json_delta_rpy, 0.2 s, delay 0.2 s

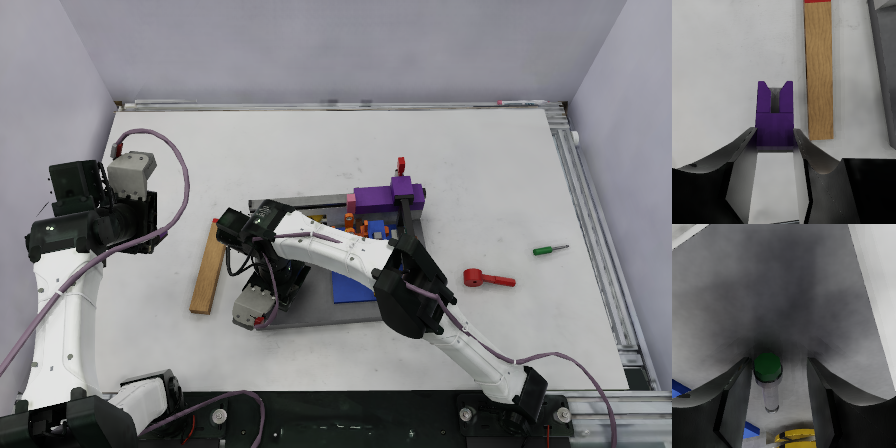R 258 107 39, -5 3 -100, 41 91 0, 42. L 269 338 202, 64 -10 -77, -17 -99 -1, 28. Camera -168 9 954, 52 0 -86, -1 -100 0

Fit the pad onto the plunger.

{"right": {"position": {"x": 0.3, "y": 0.8, "z": 0.1}}, "left": {"grip": 0.00}}
